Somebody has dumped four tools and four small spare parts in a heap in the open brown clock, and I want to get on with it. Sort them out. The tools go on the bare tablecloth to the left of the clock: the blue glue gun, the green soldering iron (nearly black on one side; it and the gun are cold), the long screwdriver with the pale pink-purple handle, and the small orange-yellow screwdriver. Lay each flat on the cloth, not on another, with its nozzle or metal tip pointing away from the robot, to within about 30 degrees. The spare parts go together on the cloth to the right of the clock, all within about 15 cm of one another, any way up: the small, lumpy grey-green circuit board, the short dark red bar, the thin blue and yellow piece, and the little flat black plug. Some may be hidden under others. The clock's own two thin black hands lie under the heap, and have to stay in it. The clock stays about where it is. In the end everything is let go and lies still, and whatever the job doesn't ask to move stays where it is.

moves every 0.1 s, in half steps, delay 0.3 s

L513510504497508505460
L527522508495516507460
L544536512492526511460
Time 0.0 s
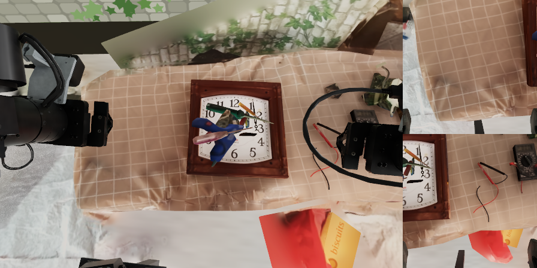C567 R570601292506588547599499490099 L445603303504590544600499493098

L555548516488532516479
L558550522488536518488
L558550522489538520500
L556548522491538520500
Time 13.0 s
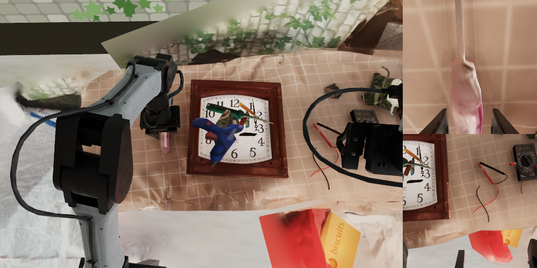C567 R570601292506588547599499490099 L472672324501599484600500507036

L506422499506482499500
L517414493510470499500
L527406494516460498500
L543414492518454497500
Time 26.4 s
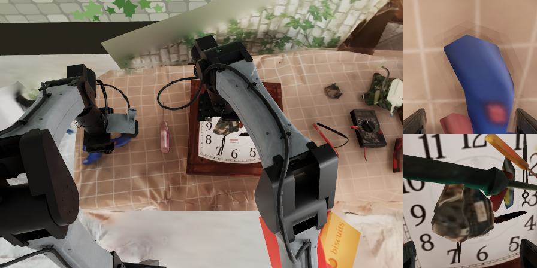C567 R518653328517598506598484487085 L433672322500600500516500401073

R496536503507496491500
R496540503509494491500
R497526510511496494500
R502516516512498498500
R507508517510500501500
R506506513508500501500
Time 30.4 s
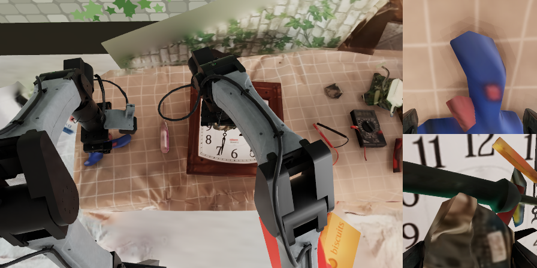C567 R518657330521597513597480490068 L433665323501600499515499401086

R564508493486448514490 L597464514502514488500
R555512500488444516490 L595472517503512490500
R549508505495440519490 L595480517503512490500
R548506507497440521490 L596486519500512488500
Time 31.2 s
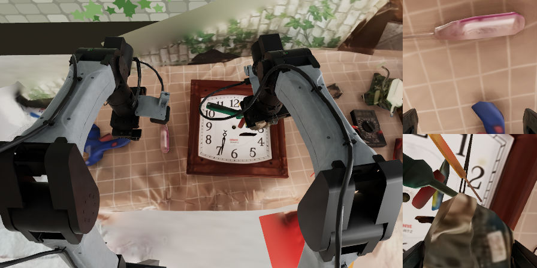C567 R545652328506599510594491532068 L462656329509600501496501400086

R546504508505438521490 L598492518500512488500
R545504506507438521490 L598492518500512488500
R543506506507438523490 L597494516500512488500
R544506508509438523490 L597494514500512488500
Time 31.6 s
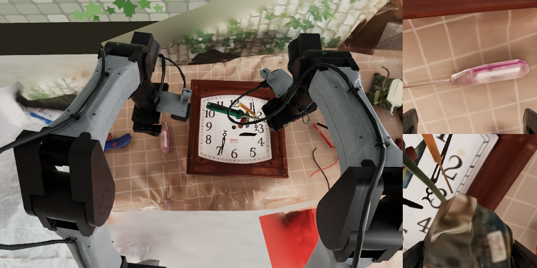C567 R555652329498599511586496551068 L475656332513599501489502401086

R542516510509438523490 L597492516500510488500
R540530510509438523490 L597492516500512488500
R529558504505438523490 L597492514500512488500
R520572501506438525490 L597494512500512488500
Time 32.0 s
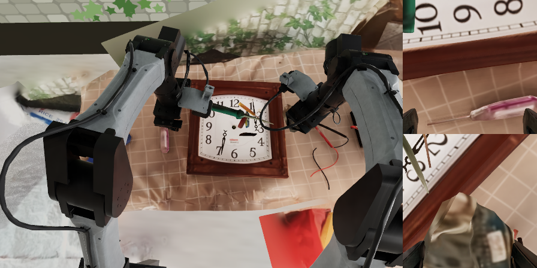C567 R566650329489598515570497571068 L489656335517598501481504402086

R503558504505454521490 L569496504499508490500
R493558507507462521490 L563496505497506492500
R487560508507470519490 L559496504497506492500
R487568506503476520490 L562496507499506492500
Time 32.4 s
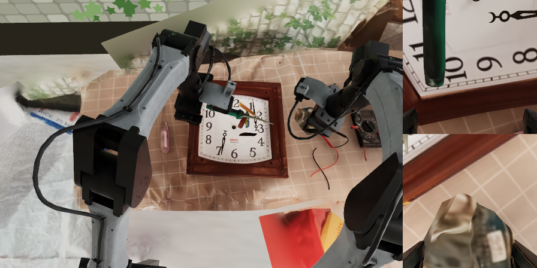C567 R574657329479597514551499586068 L502655338522598502474508404086

R484564502499482518490 L550500499497506494500
R488560502498490516490 L544502496497506494500
R486556502498494514490 L538502499497504494500
R486556500498496514490 L536502501499504494500
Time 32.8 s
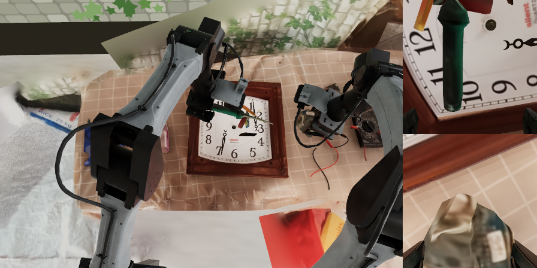C567 R574662330475596514540497592068 L509655340524597501471508405086

R486554500498498514490 L538504499499504494500
R486552500496498515490 L538504497499504494500
R486552500496498515490 L538502499499502494500
R486552500496498515490 L537502503499502494500
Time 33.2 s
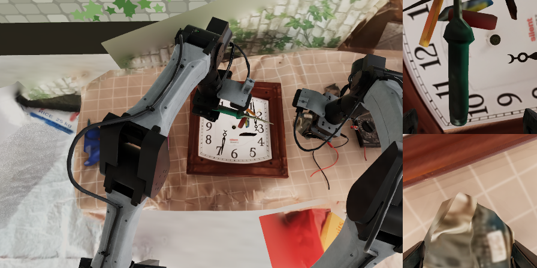C567 R575665330474595515538496593068 L512656341525597501470508405086

R486552498494500515490 L535502501
R486544498494500515490 L528502498
R485538496494500515490 L521500495
R485534496494500515490 L520498495
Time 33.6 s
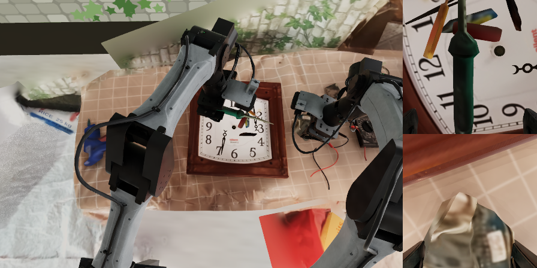C567 R575668330474595515537495593068 L515656342526597501469509405086

R485534494494500515490 L518498495
R485534494494500515490 L518500495
R485532494494500515490 L518500495
R487530494496500513490 L516500496
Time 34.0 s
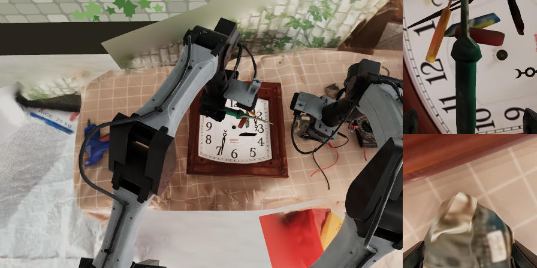C567 R575669331474595515537495593068 L516656341526597501469509405086

R489518495497500508490 L512500498
R492504499 L506500499
R496498503
hold
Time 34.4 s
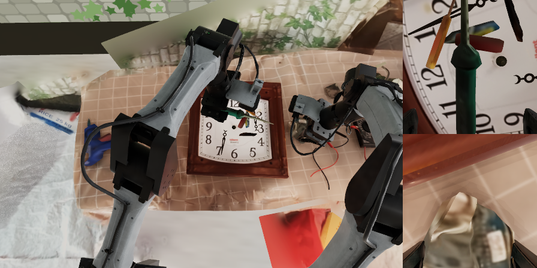C567 R573673330469594513538500593068 L518656341527596500468509406086

hold
hold
L501506504499502496460
L503514506499502492460
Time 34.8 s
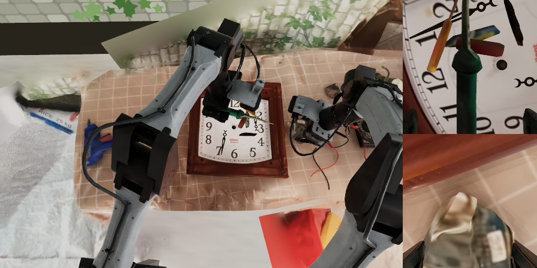C567 R573673330468594513538500593068 L518656341527596500469509405086

L507524507496504488472
L511534507496504486492
L509536507496504488500
L501530508497504492500
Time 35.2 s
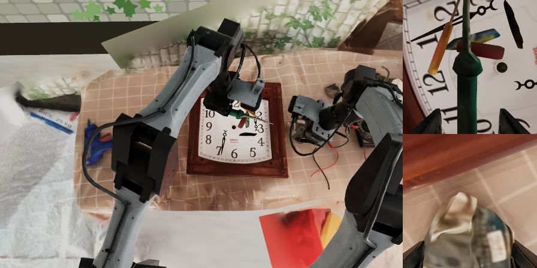C567 R573673330468594513538500593068 L520657341531595499468509406042

L499524510499502494500
L499522508
L499522508
L499524506
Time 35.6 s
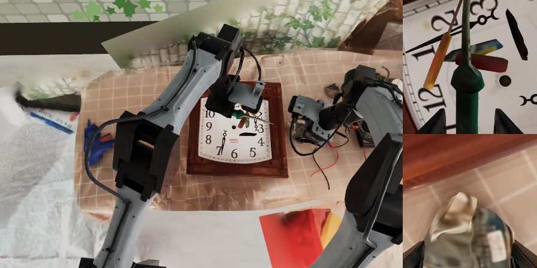C567 R573673330468594513538500593068 L521661340534594496468507406040

L501524506
L501522504
L498518502
L498516502
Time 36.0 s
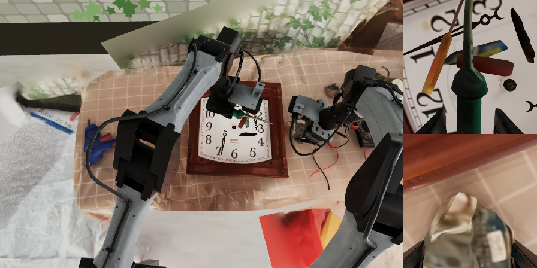C567 R573673330468594513538500593068 L522663341535594497468509406040

L496514501
L496514501
L496512501
L498508500
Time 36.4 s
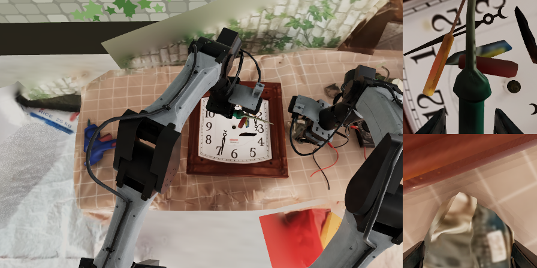C567 R573673330468594513538500593068 L522664341535594497468509406040

L498506502
L496504501
L496504501
hold
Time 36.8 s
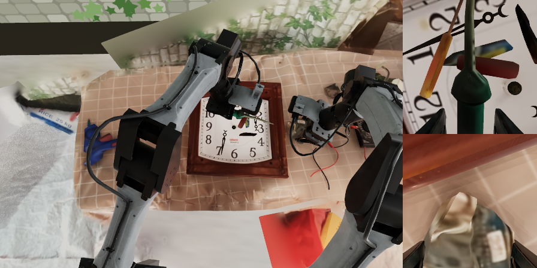C567 R573673330468594513538500593068 L522665341535593497468509406040

hold
hold
hold
hold
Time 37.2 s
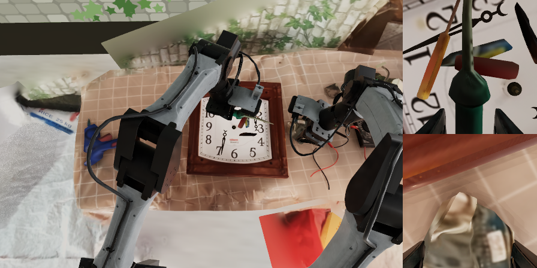C567 R573673330468594513538500593068 L522665341535594496468508406040

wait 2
R500498500500500500515 L502498500502500500460
R500498500500500500515 L502498500502500500460
R500498500500500500514 L500498500500500500483
L500498498500500502483
L500498498500500502483
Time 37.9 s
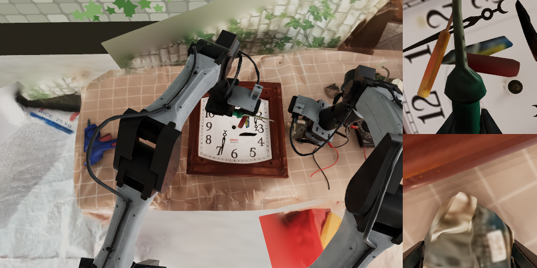C567 R573673330468594513538500593081 L522665342536593497467509406018

hold
L500484498
L499470496
L493444495
L488422498
L473426498500488502490
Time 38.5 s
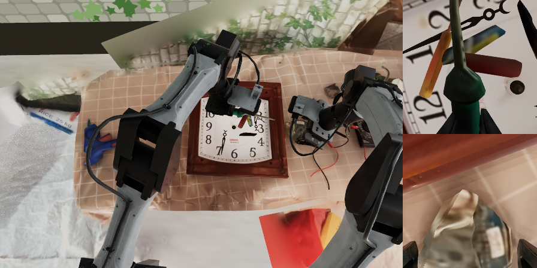C567 R573673330468594513538500593082 L521664341535594496467508406018

L457442494495476507490
L442456490493462511490
L438452493495454511490
R500480500 L439448495499450510490
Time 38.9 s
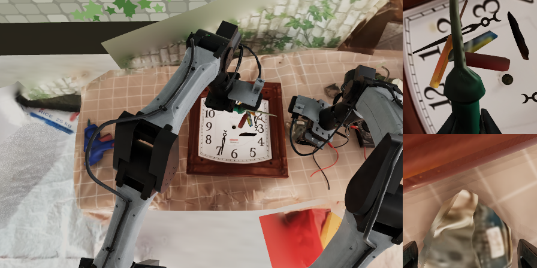C567 R573673330468594513538500593082 L518659340534594495472505404017

R500462500 L444448504503448510490
R494442501498508498500 L445456508505446509490
R490428503497518496500 L445462510507444509490
R480430503493532495500 L445466510507444509490
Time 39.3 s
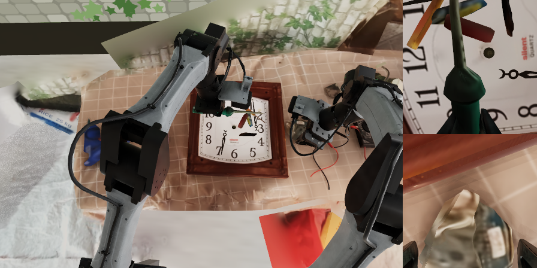C567 R573672329468594512538501592082 L509657337528596495494497400017

R468434503491542495500 L445462512509444509490
R458446504491548495500 L445460514511444508490
R456456504489552495500 L443462514511444508490
R458468502489556493500 L443462514513444508490
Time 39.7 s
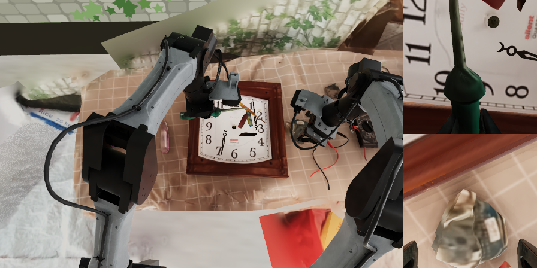C567 R571665329471595512548503588082 L501658336523597498516494402017

R458478500489558493500 L443464514513444508490
R455484498489560495500 L443464512513442508490
R458482504493560495500 L441464514515442506490
R459482510497560494500 L441464512515442506490
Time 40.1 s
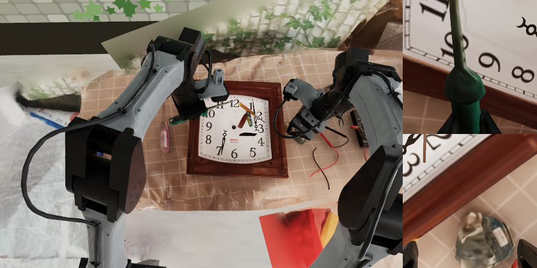C567 R564661330477596512567507574082 L493657334517598502541494409017

R459482512499560492500 L441464512517444506490
R459484512501560492500 L441464514517444508490
R460484514501562492500 L441466514519444507490
R460484514503562493500 L441466514519442507490
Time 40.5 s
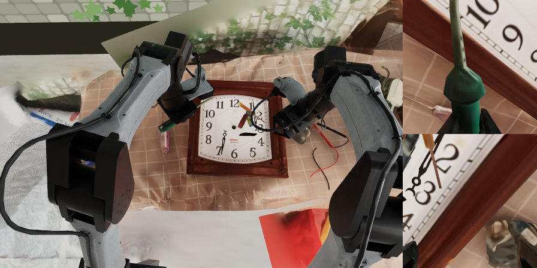C567 R556660329482598510584510553082 L484657333512599505564496423017

R460482516505562493500 L439466515519442505490
R460482514505562493500 L439466515521442505490
R460482514507562493500 L439466515523444505490
R460482514507562493500 L439472515523444505490
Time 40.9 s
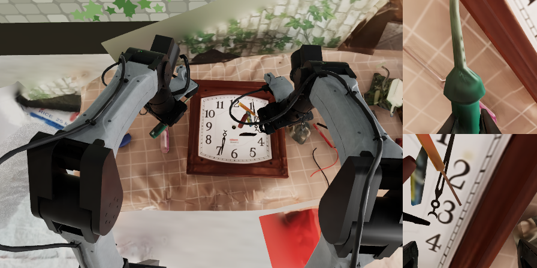C567 R547660328490599509596507525082 L474657331506599509583500444017

R460480516509562495500 L440476517523444505490
R460480518511562494500 L442484518525442506490
R460480518511562494500 L446492518525442506490
R458480520513562494500 L454500521527444506490
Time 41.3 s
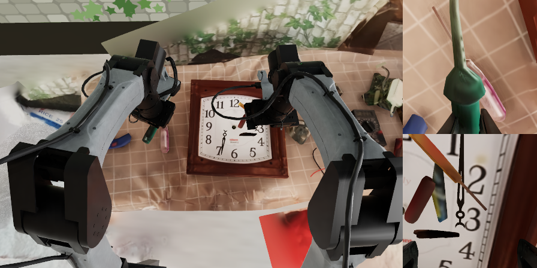C567 R539660327496600509600504499082 L466658329501599513594503467017

R459480522513562494500 L459506526529444504490
R459490522513560494500 L466512529529450504490
R465500521511554492500 L472512532527458504490
R476510516507544493500 L479504535527468504490
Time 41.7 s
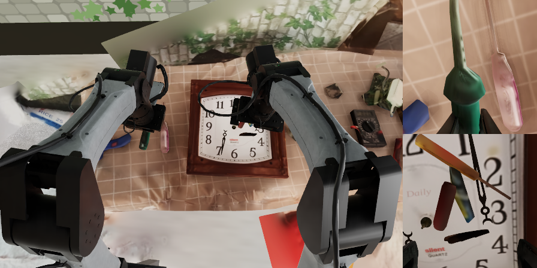C567 R533659328501599512597502476082 L461663327496599515599506489017

R490512514505530493500 L483500537525478505490
R502506514505518495500 L484502533521484505490
R504502516505512495500 L486502528517490506490
R504502516505506495500 L486502526515492506490
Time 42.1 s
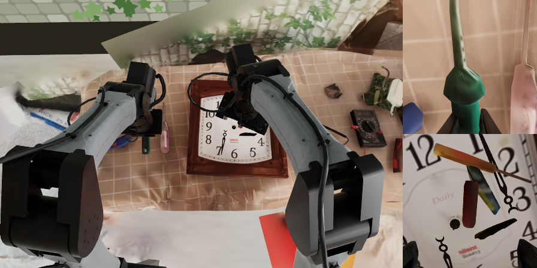C567 R527659328505599513589501455082 L459669327493598520600506505017

R504502516505504495500 L485504524513494506490
R502502516505502495500 L485508522511494507490
R502502514503502495500 L485510520509494507490
R499502510 L485510520509494507490
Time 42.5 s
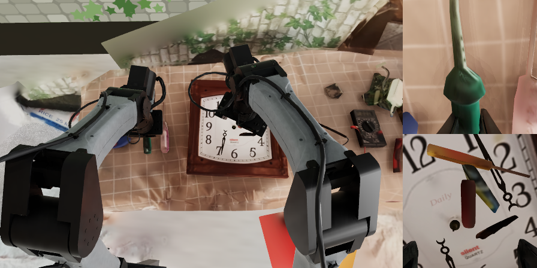C567 R527659329507599514588501453082 L459671328493597522600505506017

R499500506 L485504520509494507490
L484498518509494507490
L484494518509494507490
L484494518509494507490
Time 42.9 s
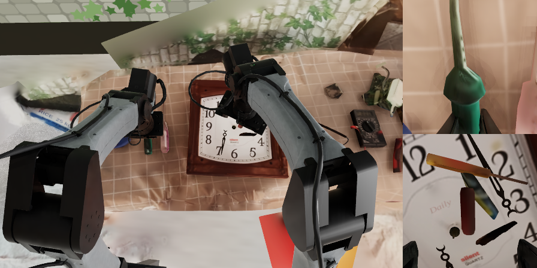C567 R528659330508599514588499452082 L459673329493597522600505507017

L484494516509494507490
L484494516509494507490
L486494516507494507490
L486494516507496507490
L488494516507498507490
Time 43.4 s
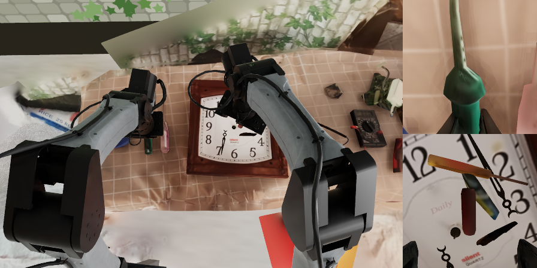C567 R528659330509599515588500452082 L459673329493597523600505507017

L488494516507498505490
L490494516507498505490
R500504500500498502460 L490494516507498505490
R500508500500498502460 L490494516507498505490
